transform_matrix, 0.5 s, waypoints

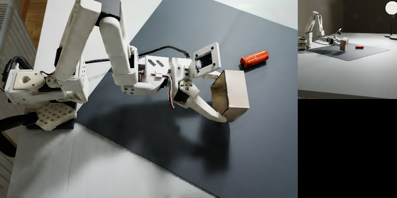R 272 -2 51, 98 3 -17, -2 100 9, 66. Camera 151 -281 476, 0 52 -85, 100 -1 0
matrix: -0.177 -0.015 0.984 0.272 0.087 0.996 0.031 -0.002 -0.980 0.091 -0.175 0.051; gripper: 0.066

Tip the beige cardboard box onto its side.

matrix: -0.105 -0.016 0.994 0.271 0.059 0.998 0.022 -0.005 -0.993 0.061 -0.104 0.035; gripper: 0.080
